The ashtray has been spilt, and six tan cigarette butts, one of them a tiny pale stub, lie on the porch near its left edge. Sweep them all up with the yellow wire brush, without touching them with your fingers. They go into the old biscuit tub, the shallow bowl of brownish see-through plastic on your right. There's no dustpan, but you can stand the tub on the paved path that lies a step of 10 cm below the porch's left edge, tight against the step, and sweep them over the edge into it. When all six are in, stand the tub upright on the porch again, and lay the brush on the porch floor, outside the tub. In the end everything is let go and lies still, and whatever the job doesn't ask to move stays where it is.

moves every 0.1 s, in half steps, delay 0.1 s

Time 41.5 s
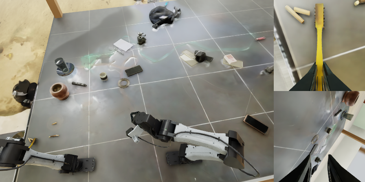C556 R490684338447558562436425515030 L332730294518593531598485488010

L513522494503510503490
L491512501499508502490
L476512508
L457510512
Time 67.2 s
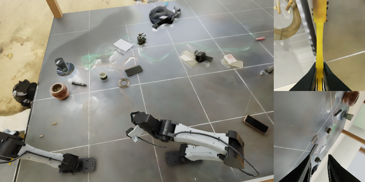C556 R490684338447558562436425515030 L322723298516599498599484500010

L648492520494480500491
L624508515494484500491
L606516513495488502491
L586532508497492503491
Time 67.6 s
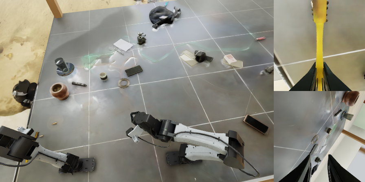C556 R490684338447558562436425515030 L341723301516599497598484507010

L578542507497494501491
L557536506
L543528505
L506516500
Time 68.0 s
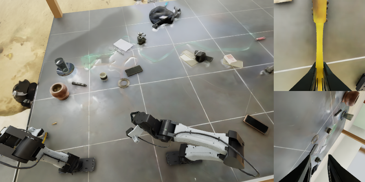C556 R490684338447558562436425515030 L352730302516599495598484511010

L482508496
L467506492
L452508491499504502491
L447506487499508502491
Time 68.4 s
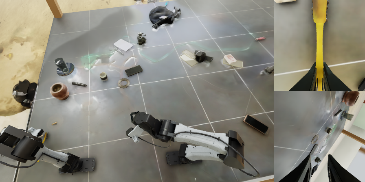C556 R490684338447558562436425515030 L349731302516599496598485512010

L445504487499510502491
L443504486499512502491
L443504486500514500491
L452504487499516497491
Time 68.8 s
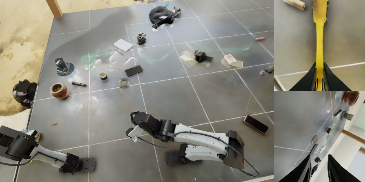C556 R490684338447558562436425515030 L337731301513599496599487510010

L457504489499518497491
L454504492498518499491
L448504492498518499491
L450506492499514497491
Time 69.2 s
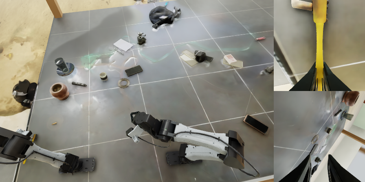C556 R490684338447558562436425515030 L328731300513599495599487503010

L456506492499510497491
L473498499501508498491
L486492503501506498491
L497492503
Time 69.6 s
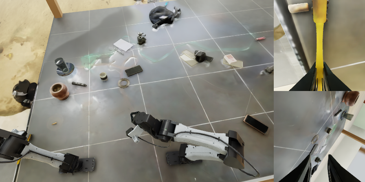C556 R490684338447558562436425515030 L322731299513599495599487501010

hold
L504504501
L504506501
L504506501
L504504501
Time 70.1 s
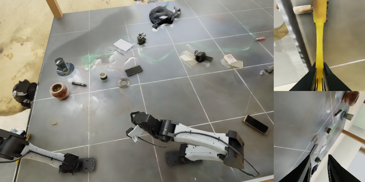C556 R490684338447558562436425515030 L322730300513599495599487500010

L504502501
hold
hold
L498510493503516499491
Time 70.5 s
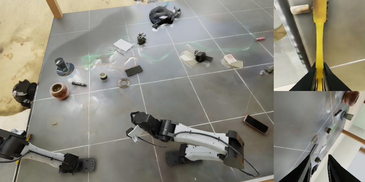C556 R490684338447558562436425515030 L322730300514599495599486499010

L497520486506532500491
L480520484504528499491
L469516485503518497491
L444512495503508499491
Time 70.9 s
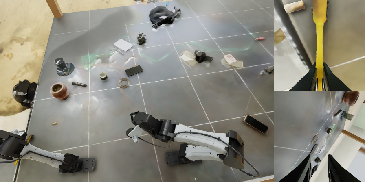C556 R490684338447558562436425515030 L320732298514599495598485486010

L421508501
L415504505
L415500505
L423484506504498501491
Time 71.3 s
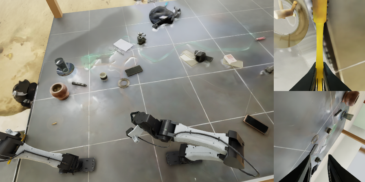C556 R490684338447558562436425515030 L308732300515599496598485484010

L432470505508498501491
L467466503510492502491
L497470503509486503491
L559474502506470500491
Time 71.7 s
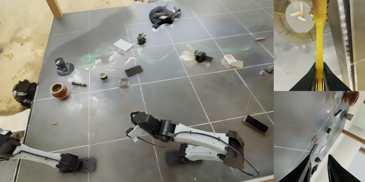C556 R490684338447558562436425515030 L299729301515599498598485485010

L605466504502456501491
L635448515501448504491
L641438532498446510491
L649454554499450508491
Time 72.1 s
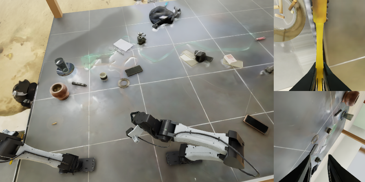C556 R490684338447558562436425515030 L319726300517598499598483505010

L651474570499456504491
L650486574497458501491
L647490575496458501491
L642490573497458503491
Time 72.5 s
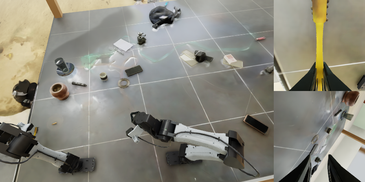C556 R490684338447558562436425515030 L341723310517598498597483518010

L636492571497458503491
L621498559497460503491
L608504548499464502491
L591520531499470502491
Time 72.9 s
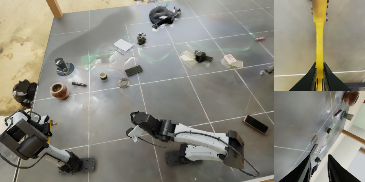C556 R490684338447558562436425515030 L365723323516599496594486531010

L582532521501476503491
L569536515502480501491
L560532511502484501491
L523520506504486501491
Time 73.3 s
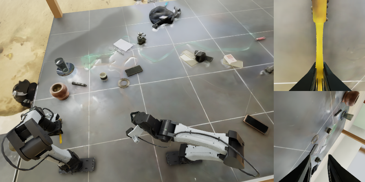C556 R490684338447558562436425515030 L376729327516599496592487537010

L495510502504490501491
L474506497504492501491
L458508493502494501491
L448506492
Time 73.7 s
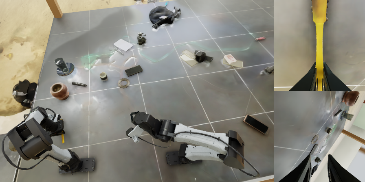C556 R490684338447558562436425515030 L374731326517599496591486540010

L443502486
L444502478
L444500473503504503491
L444500473501506504491
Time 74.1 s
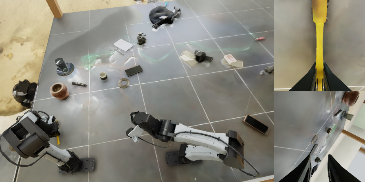C556 R490684338447558562436425515030 L367731324517598498590485541010

L442500473501508504491
L444500471501508504491
L446500468501508504491
L445498465499508504491
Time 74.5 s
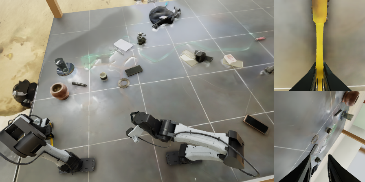C556 R490684338447558562436425515030 L357732320516599499591485539010

L443498464499508504491
L438498465499510504491
L436500466499512502491
L433500467499512502491
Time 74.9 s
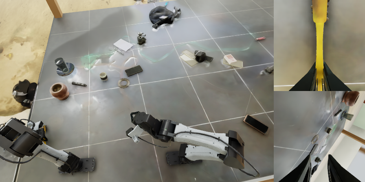C556 R490684338447558562436425515030 L347732315516599499592485537010

L433500467499512502491
L431498467499510504491
L428500465499508504491
L437500469499506504491
